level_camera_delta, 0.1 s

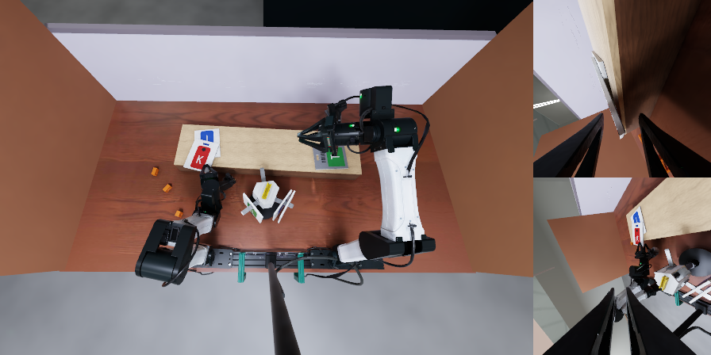R 108 500 300, -89 42 18, 37 89 -25, 16. L -234 811 317, -30 36 88, -10 91 -40, 44. Camera 896, 1 94 34, 100 -1 0

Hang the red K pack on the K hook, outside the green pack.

R500500500500500500501 L499495504502498500499
